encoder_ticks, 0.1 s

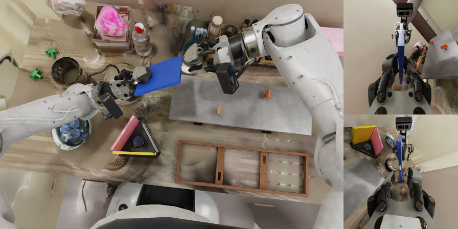R joints 2 -72 -9 -44 -104 -32 -80, 472 23 301, -36 86 -36, 50 50 71, 34. L joints 25 -41 16 -77 54 28 70, 428 123 259, 36 -86 37, -49 -51 -70, 9. Camera 223 24 913, 17 3 -99, 18 -98 0
2071,1228,1951,1544,868,1686,1140,34,2337,1581,2230,1168,2667,2366,2849,9

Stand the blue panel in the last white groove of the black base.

2056,1236,1964,1491,886,1677,1202,35,2337,1581,2230,1167,2667,2366,2849,0
